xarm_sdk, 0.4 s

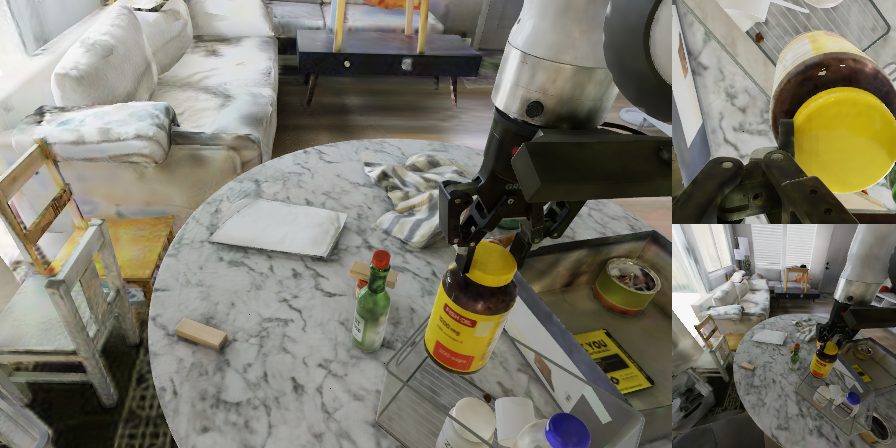R 536 93 260, -1 0 -100, 50 87 -1, 55. Camera 381 445 569, 59 -51 -62, -62 -79 6
arm.set_servo_cartesian([536.4, 93.3, 259.9, -179.6, -0.4, 150.2])
arm.set_gripper_position(536)

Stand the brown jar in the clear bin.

arm.set_servo_cartesian([532.3, 92.5, 198.0, -180.1, -0.2, 150.1])
arm.set_gripper_position(141)
